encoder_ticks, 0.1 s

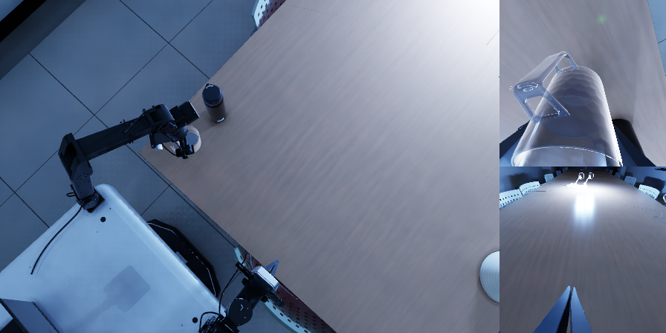R joints 5 36 26 -4 2 1, 297 -282 206, 96 6 -27, 6 -100 0, 0. L joints -14 109 91 -63 2 -161, 382 204 89, 11 -9 -99, 54 84 -2, 75. Camera 300 -178 1341, 13 13 -98, 71 -71 0
2107,2456,2349,2000,2072,2057,0,1884,3286,3089,1328,2074,221,75

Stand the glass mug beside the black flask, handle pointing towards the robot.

2107,2456,2349,2000,2072,2057,0,1896,3278,3082,1345,2055,110,62
